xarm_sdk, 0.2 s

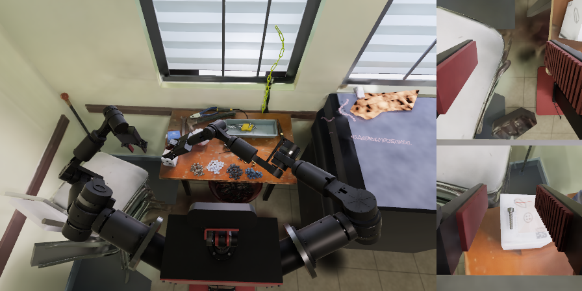R 463 309 139, 14 67 -73, 98 -21 -2, 45. L 455 451 166, 9 0 -100, -4 -100 0, 61. Camera -178 -2 1271, 52 3 -85, 3 -100 -1
right.set_servo_cartesian([462.5, 309.1, 139.1, -178.8, -43.4, 76.8])
right.set_gripper_position(448)
left.set_servo_cartesian([455.2, 450.7, 166.1, -180.0, -5.3, -2.2])
left.set_gripper_position(609)

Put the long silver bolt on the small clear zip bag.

right.set_servo_cartesian([458.9, 286.2, 159.9, -179.4, -43.5, 77.7])
right.set_gripper_position(700)
left.set_servo_cartesian([455.2, 450.7, 166.0, -180.0, -5.3, -2.2])
left.set_gripper_position(618)
